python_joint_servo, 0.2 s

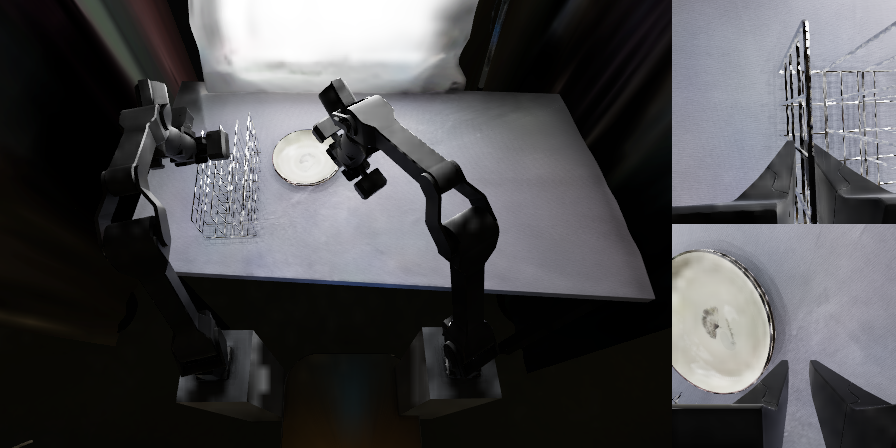R joints 30 114 101 -57 1 82, 396 -18 126, 29 15 -94, -74 -59 -32, 13. L joints 13 109 88 -46 13 7, 444 312 110, 42 -13 -90, 2 -99 16, 3. Camera -147 -9 850, 48 1 -88, -1 -100 -2
right.servo_j([0.529, 1.989, 1.754, -1.001, 0.014, 1.440])
right.gripper.move(0.013)
left.servo_j([0.225, 1.899, 1.533, -0.805, 0.223, 0.121])
left.gripper.move(0.003)

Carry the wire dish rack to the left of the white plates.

right.servo_j([0.545, 2.078, 1.837, -0.995, -0.008, 1.510])
left.servo_j([0.186, 2.104, 1.799, -0.857, 0.191, 0.086])
left.gripper.move(0.000)
